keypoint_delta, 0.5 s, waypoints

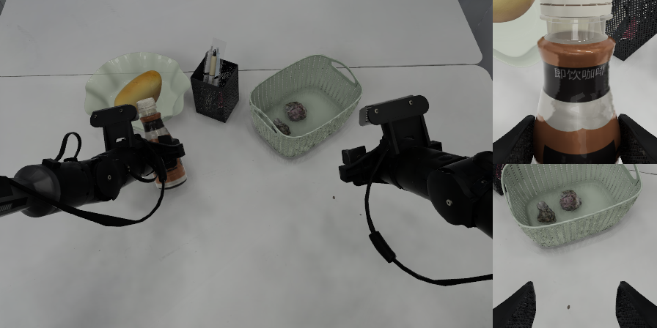R 183 517 328, -20 73 66, 96 0 29, 54. L -156 606 391, 23 70 68, 95 -31 0, 55. Camera 695, 0 86 51, 100 0 0

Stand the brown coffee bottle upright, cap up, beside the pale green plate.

R500500500 L544524509463444551479414559
